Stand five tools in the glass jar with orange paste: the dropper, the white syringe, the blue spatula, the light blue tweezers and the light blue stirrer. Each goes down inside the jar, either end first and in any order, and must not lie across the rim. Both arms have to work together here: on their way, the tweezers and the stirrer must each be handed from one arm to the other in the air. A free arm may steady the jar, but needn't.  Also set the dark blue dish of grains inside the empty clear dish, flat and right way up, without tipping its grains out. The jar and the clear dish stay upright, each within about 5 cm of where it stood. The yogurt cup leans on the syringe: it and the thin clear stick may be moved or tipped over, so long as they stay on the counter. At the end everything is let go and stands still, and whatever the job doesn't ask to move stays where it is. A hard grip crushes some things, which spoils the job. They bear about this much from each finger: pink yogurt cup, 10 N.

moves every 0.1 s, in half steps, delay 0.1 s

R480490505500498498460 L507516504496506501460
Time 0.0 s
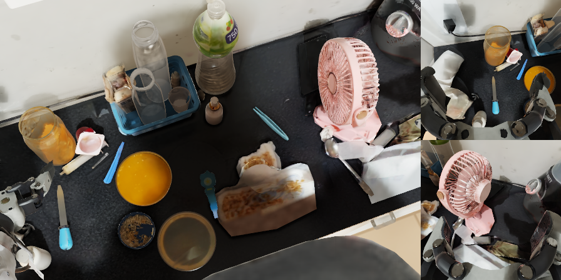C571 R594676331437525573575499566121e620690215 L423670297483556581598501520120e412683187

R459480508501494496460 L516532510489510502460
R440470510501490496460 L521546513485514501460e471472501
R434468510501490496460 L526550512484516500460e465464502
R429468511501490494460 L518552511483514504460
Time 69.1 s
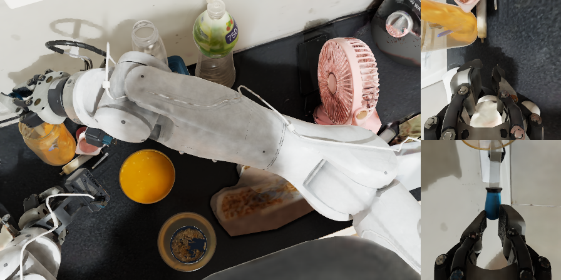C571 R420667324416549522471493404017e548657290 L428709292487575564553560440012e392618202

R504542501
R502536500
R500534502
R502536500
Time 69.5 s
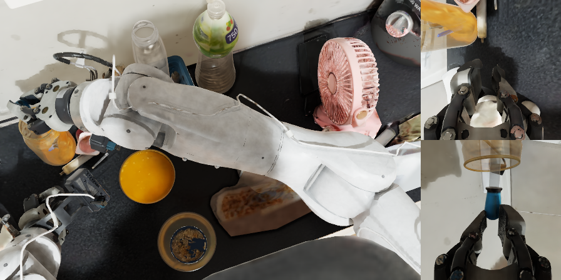C571 R420674324416550521471493404017e549660289 L428709292487575564553560440012e392618202

R504530501
R501524502
R502524500
R502520500
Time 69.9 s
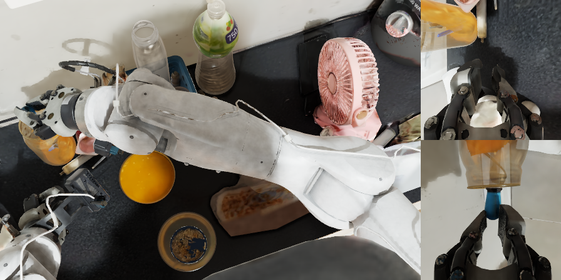C571 R421680324416550521471493405017e550663289 L428709292487575564553560440012e392618202

R502518500
R501518502
R501518502
R502518500
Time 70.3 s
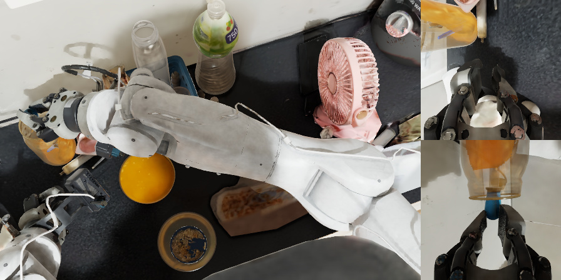C571 R421683324416550522471493405016e550664288 L428709292487575564553560440012e392618202

R502512499
R502506500
hold
hold
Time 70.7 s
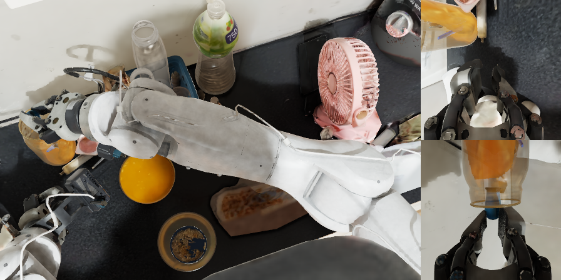C571 R421684324416550521471493405016e550665288 L428709292487575564553560440012e392618202

hold
R500502500500502500514 L500500500500500500510
R500502500500502500510 L500500500500500500510
R500500498500500500506 L500500500500500500507
hold
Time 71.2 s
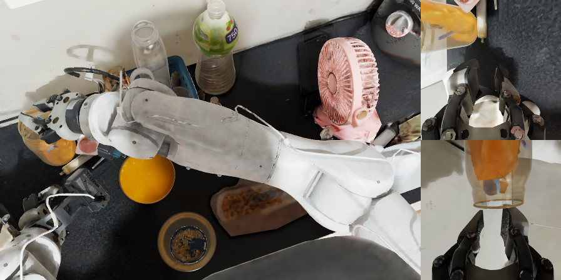C571 R421685324416550522470493405025e550665288 L428709292487575564553560440021e392618202

hold
hold
hold
R500480500
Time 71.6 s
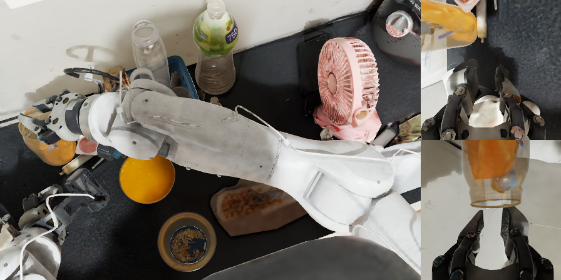C571 R421684324416550522471493405025e550664288 L428709292487575564553560440022e392618202

R500456500
R496444501513492497500
R496448501525486492500
R495460497530484489500 L502504507501494504500
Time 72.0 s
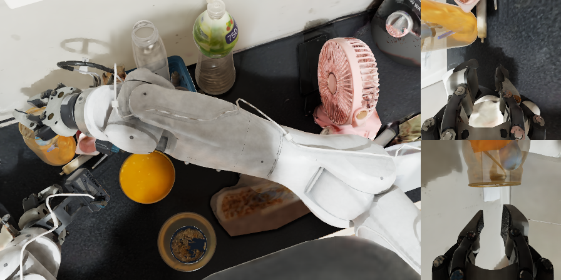C571 R421678324417551522474498403025e550661289 L428709292487575564553560440022e392618203

R493464494531482489500 L507506514500488508500
R492466490533480492500 L521516534507490506500
R492466490533482492500 L526522552516490500500
R491470485532480494500 L523526551503504495500
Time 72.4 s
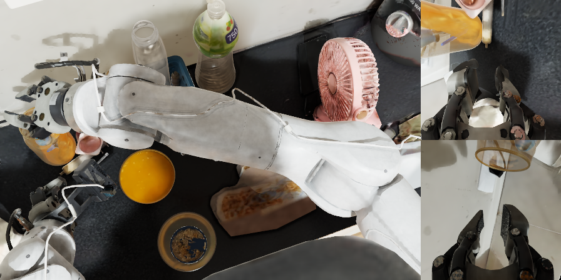C571 R420671322418552522488522403025e549654292 L430711297478572566555565447022e395618212

R490472481532478495500 L517522549487522493500
R493480480529478499500 L502504535493514496500
R496488483529478501500 L496494517
R505500489529476501500 L503498505
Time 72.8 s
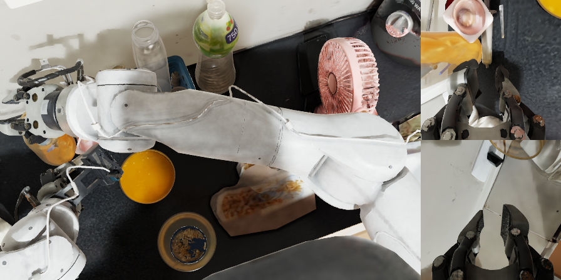C571 R418667318416550520503543410025e550650293 L432714304486575564553561441022e397620217

R510508494526474502500 L503498503
R518508502526474502500 L501498502
R526508504527474500500 L501498502
R528500505527476498500
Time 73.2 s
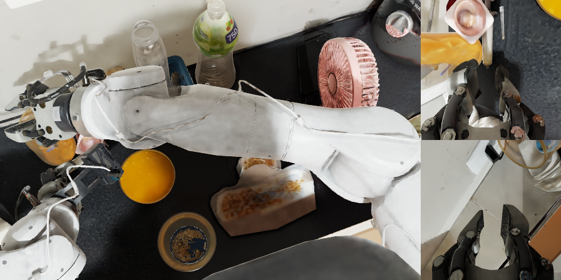C571 R420668317412545513519560422025e554648295 L432714305486575565553561441022e397620217

R528494505528476496500
R524486502526476496500
R522484503524482496500
R516484502519488497500
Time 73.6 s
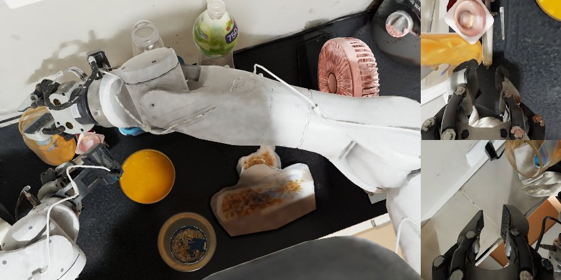C571 R426667317411545506533572439025e559645297 L432714305486575565553561441022e397620217

R511486498513490497500
R509486496511490498500
R509486498511492498500
R509488498511492497500
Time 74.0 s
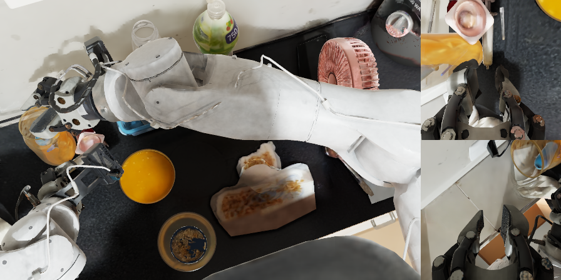C571 R428665317412547504538577449025e561641298 L432714305486575565553561441022e397620217

R507486498511492497500
R506486499509494498500
R504492499504496499500
hold
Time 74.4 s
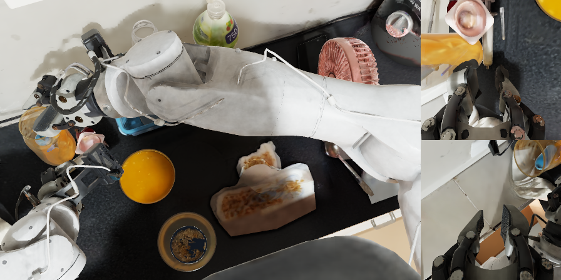C571 R429663317412548503542579456025e562639298 L432714305486575565553561441022e397620217

hold
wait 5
L499512504
L498522510
L495528511
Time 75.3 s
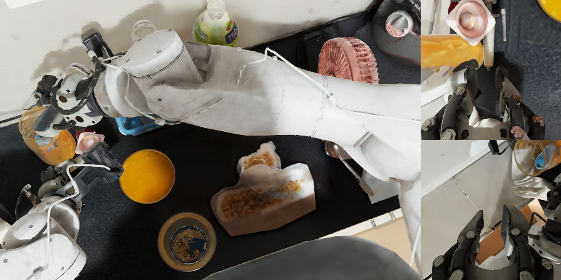C571 R430663316412548503542579456025e562638298 L432716306487574565553561441022e397621218

L493524511
L494520509
L497516505
L499514506
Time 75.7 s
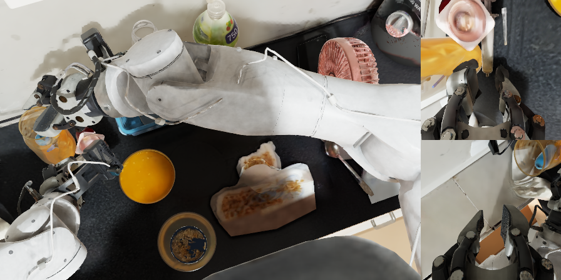C571 R430663316412548503542579456025e562638298 L431719308486574565553561441022e398623220

L499512506
L499514506
L499514504
L500510502
